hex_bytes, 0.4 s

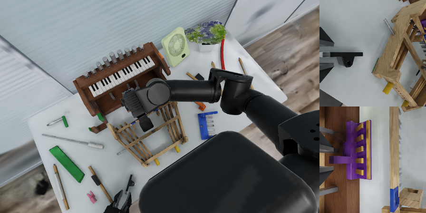R -135 741 282, -25 86 44, -86 1 -51, 24. L -146 804 -133, 19 71 68, 96 0 -27, 27. Camera 848, 0 95 31, 100 0 0

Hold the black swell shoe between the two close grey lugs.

8058096E27F8804804C2C7CD80289E800800800C17
